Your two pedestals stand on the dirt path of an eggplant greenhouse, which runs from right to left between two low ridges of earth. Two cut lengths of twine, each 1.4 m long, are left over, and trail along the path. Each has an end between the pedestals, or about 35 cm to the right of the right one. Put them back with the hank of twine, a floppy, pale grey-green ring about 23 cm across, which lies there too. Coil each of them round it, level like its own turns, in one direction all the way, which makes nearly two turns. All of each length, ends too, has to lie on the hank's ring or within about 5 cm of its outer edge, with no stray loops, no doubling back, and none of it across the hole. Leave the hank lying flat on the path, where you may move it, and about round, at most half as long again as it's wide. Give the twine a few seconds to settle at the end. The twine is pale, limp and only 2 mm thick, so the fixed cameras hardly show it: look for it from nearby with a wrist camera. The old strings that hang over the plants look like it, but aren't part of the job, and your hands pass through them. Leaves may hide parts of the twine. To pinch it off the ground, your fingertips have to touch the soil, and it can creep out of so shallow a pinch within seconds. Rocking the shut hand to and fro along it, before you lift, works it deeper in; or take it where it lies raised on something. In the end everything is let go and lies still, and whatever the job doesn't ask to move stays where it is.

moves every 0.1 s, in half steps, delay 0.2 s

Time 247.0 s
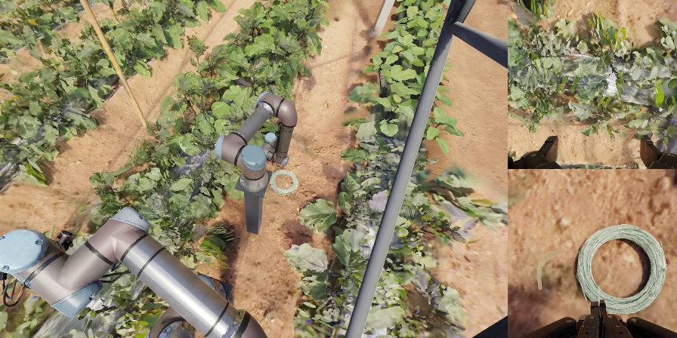C556 R547906543521598503498503400002 L360679296457589515470501405088

R491530467
R491530465499504496498
R493532464499504496498
R493532464499504496498
R493528471
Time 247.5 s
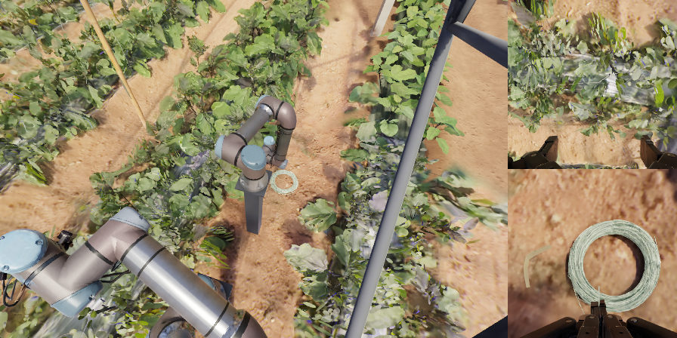C556 R545911538522598502496502400002 L360679296457589515470501405088

R495528470499504496498
R498528468
R500528468500506496498
R501530465500506496498
R501530465500506496498
